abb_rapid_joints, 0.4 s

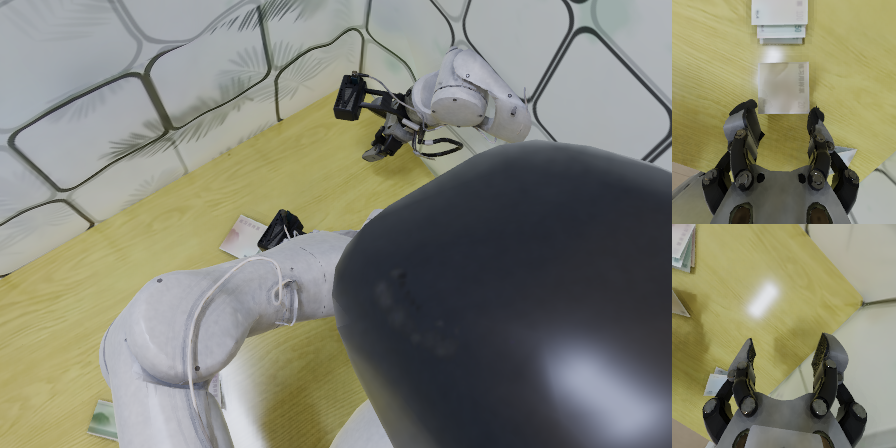R joints -35 -36 31 -88 -27 -13 54, 509 -250 97, 38 34 -86, 67 -74 0, 83. L joints -9 -103 35 -82 -139 44 57, 367 -44 71, 36 19 -91, 46 -89 0, 63. Camera 114 87 1049, 29 -19 -94, -55 -84 0
T_ROB_R: MoveAbsJ [-34.8,-35.6,31.0,-87.5,-26.5,-12.9,54.1], vmax, fine, tool0;
T_ROB_R: g_MoveTo 82.9;
T_ROB_L: MoveAbsJ [-8.8,-102.9,34.9,-82.2,-138.8,44.1,57.2], vmax, fine, tool0;
T_ROB_L: g_MoveTo 63.4;

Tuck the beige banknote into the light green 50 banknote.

T_ROB_R: g_MoveTo 83.6;
T_ROB_L: MoveAbsJ [-7.4,-102.8,35.8,-80.3,-136.9,44.3,55.6], vmax, fine, tool0;
T_ROB_L: g_MoveTo 59.3;
